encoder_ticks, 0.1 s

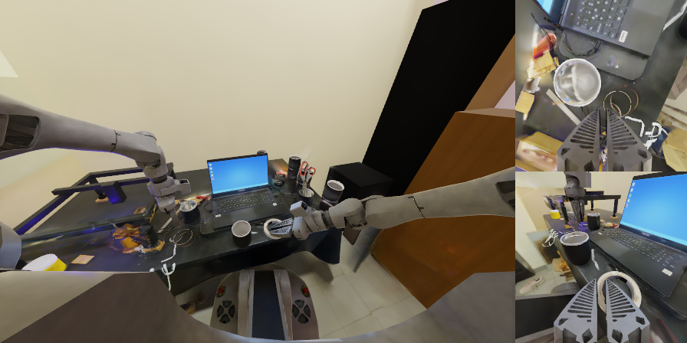R joints 1 -65 -132 -109 59 5 12, 207 -42 40, 27 74 -62, 94 -35 -1, 18. L joints -27 57 139 -90 -54 49 -41, 239 406 61, 0 1 -100, -82 -58 -1, 13. Base. Camera -236 26 613, 86 0 -51, 0 -100 0
2058,1310,544,809,2720,2110,2189,18,1739,2699,3630,1018,1439,2607,1585,13,0,0,2048

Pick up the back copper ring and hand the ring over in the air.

2058,1310,544,809,2720,2110,2189,18,1747,2697,3629,1022,1437,2603,1590,13,0,0,2048
